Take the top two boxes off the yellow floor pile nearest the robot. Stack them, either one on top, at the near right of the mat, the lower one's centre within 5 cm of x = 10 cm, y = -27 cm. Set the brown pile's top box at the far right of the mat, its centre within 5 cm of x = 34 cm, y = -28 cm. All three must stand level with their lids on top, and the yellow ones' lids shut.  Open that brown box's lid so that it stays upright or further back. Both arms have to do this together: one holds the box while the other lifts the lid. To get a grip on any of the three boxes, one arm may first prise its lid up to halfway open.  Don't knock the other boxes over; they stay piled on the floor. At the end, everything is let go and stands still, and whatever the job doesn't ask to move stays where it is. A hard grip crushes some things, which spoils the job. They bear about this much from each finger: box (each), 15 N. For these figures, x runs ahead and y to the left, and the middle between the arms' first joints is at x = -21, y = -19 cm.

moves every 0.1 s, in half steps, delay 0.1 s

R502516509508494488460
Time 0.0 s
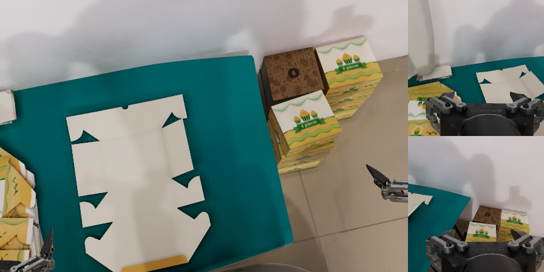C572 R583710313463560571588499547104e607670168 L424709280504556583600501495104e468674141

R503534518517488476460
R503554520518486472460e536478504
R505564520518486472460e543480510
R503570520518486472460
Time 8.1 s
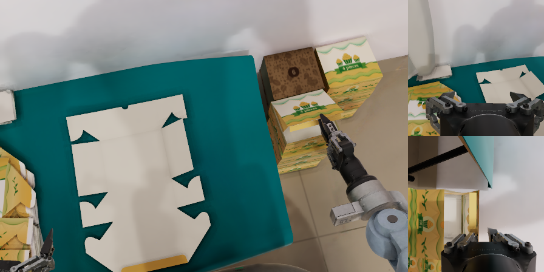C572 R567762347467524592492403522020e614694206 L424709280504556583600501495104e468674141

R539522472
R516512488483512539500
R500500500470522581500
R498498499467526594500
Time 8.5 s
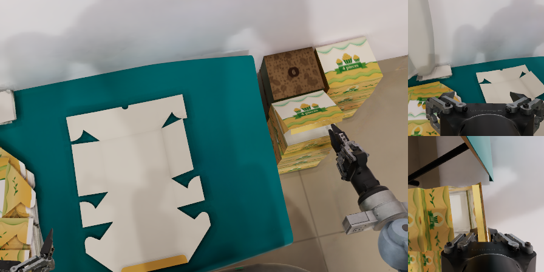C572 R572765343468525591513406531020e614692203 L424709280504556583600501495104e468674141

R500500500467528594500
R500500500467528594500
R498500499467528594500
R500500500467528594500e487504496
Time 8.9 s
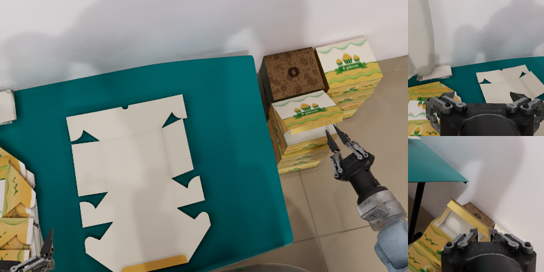C572 R573765343468526591576449541020e606695200 L424709280504556583600501495104e468674141

R499498502467528594500e494502498
R502508501467516549500
R511514505467504505500
R516504511469500493500
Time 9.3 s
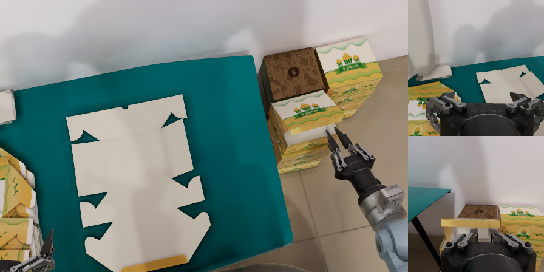C572 R574767343469535589595500532020e605695199 L424709280504556583600501495104e468674141

R516502511469500493500
R514506510469500493500e535492525
R515504513469500491500e534496535
R511504513469498491500
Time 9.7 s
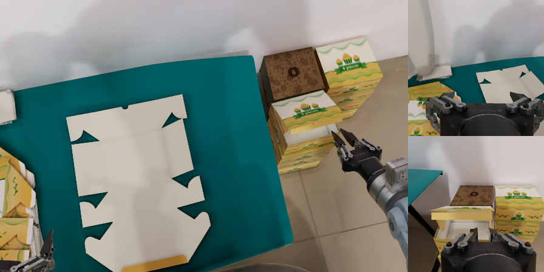C572 R579771344473558577595503531020e612693202 L424709280504556583600501495104e468674141

R509506513467498492500
R510506515471498494500
R506502516476500495500
R504504509480500496500
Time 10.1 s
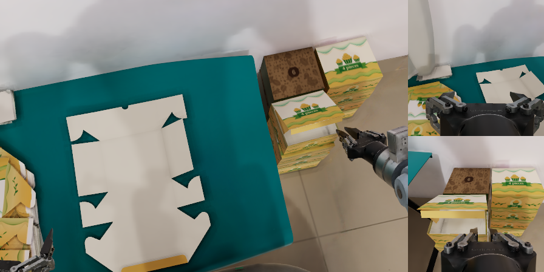C572 R582774346476575561595505531020e617693212 L424709280504556583600501495104e468674141

R502502507490500497500e524492532
R504504507490500497500e530488534
R506512502485498496500
R506506508483498495500
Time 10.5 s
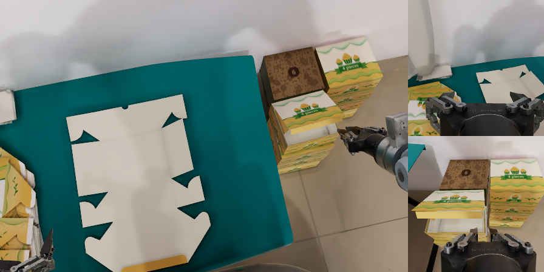C572 R583775346477582553595507530020e622691219 L424709280504556583600501495104e468674141

R513508506483498493500e592428593
R508508502492498493500
R502506501
R495504496
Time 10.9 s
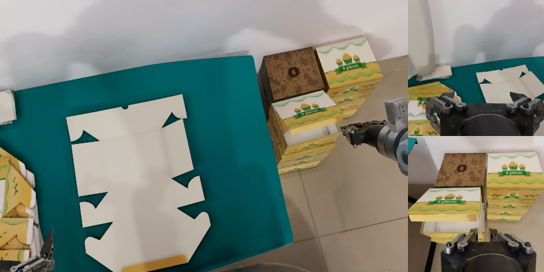C572 R584775347480586546595507529020e635682232 L424709280504556583600501495104e468674141

hold
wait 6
R495512509
R492524514
R495522511e510488532
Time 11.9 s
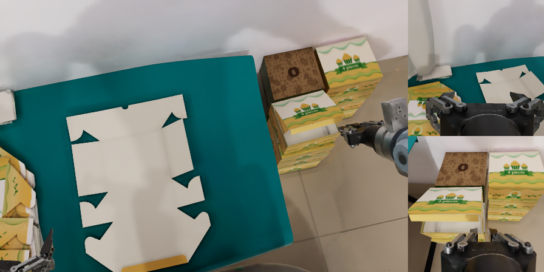C572 R583777348480586546595506530020e634683233 L424709280504556583600501495104e468674141

R498518508e519480537
R505518510499498498500
R500520508
R502516507
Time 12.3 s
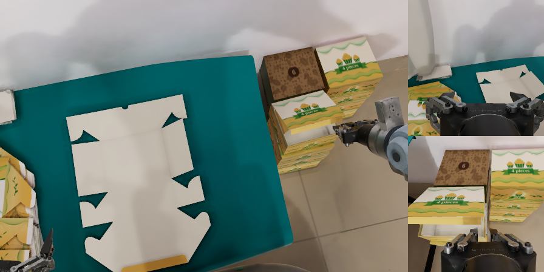C572 R582781350479587546595507530020e635681239 L424709280504556583600501495104e468674141

R499510504e516480525
R499508504e520474531
R507510506
R503512505
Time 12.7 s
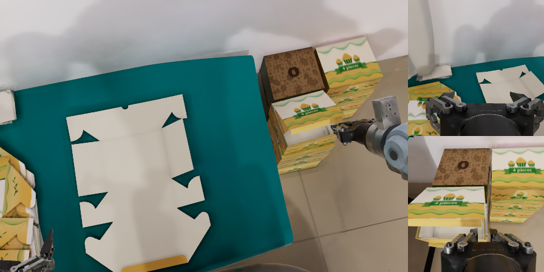C572 R581783351479587546595507530020e637679243 L424709280504556583600501495104e468674141

R503512505
R501508504e508488517
R502504501e508486515
R508500500
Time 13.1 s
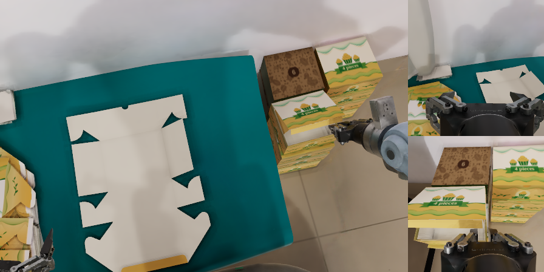C572 R580785352479587545595508530020e637679245 L424709280504556583600501495104e468674141

R506500502
R504500501
R504500499
R504502499
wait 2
